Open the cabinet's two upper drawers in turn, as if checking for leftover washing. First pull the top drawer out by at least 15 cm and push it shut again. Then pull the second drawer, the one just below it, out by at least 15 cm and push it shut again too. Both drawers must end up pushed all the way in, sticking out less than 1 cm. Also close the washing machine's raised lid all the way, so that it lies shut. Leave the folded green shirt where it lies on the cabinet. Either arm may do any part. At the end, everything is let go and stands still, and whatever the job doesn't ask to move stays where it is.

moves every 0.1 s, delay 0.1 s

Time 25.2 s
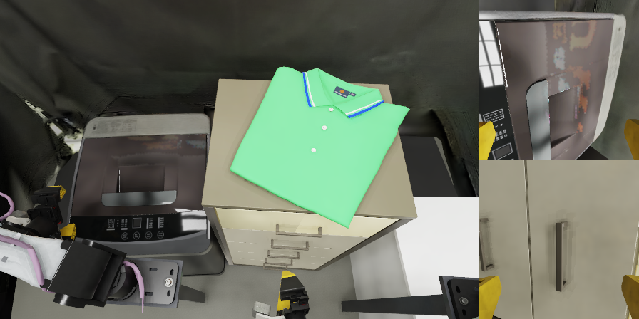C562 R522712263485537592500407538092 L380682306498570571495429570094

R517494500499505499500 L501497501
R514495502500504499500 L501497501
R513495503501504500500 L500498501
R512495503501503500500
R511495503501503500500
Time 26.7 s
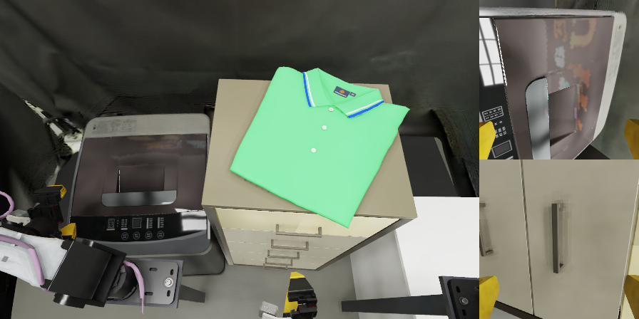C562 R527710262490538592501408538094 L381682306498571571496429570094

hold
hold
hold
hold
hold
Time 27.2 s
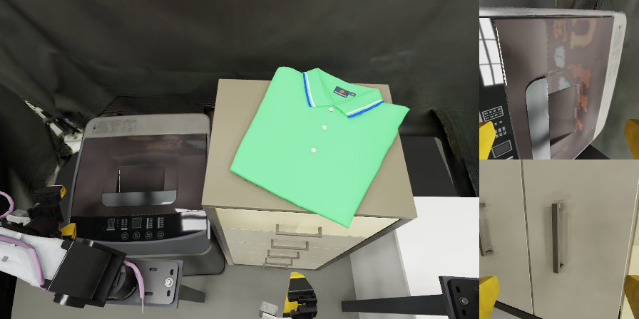C562 R527710262490538592501408538094 L381682306498571571496429570094

hold
hold
hold
hold
hold
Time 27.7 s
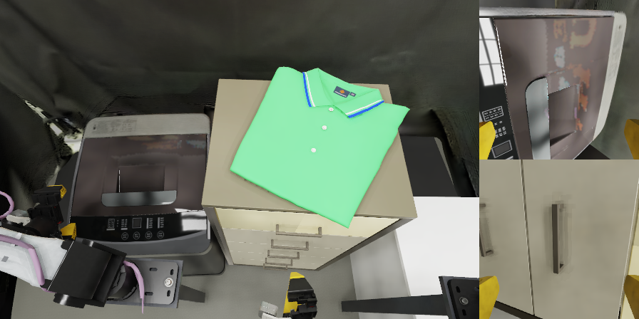C562 R527709262490538592501408538094 L381682306498571571496429570094

done
